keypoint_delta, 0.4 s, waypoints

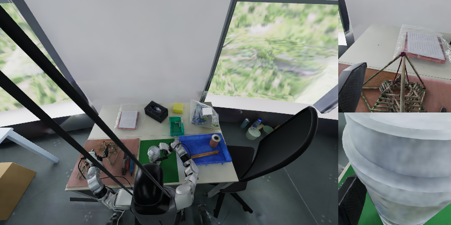R -93 880 373, -90 35 -26, -27 2 96, 75. L -448 784 374, -17 12 98, 98 -8 18, 81. Camera 1002, 0 75 66, 100 0 0

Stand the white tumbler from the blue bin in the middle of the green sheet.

R500503500501498493497498506 L500500500504500501495500499
